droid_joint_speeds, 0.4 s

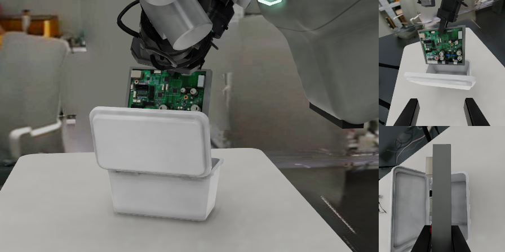R joints 100 -78 -54 -141 -6 0 22, 173 -392 309, 51 18 -84, -34 -85 -39, 23. L joints -96 55 -94 -131 13 14 43, 214 -115 360, -7 -93 -36, -97 15 -20, 55. Camera 289 1011 492, -10 -97 -21, -99 10 0

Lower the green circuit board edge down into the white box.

[-0.19, -0.08, 0.22, 0.00, 0.06, 0.20, -0.05, 1.00, 0.00, 0.00, 0.00, 0.00, 0.00, 0.00, 0.00, 0.35]
